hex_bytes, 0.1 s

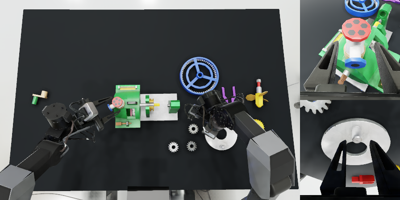R 248 802 6, 15 98 -10, 55 0 84, 30. L -127 669 73, 81 34 48, 51 0 -86, 46. Camera 853, 0 99 14, 100 0 0

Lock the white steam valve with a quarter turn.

800800800800800800AF57FF7FF826800800800813
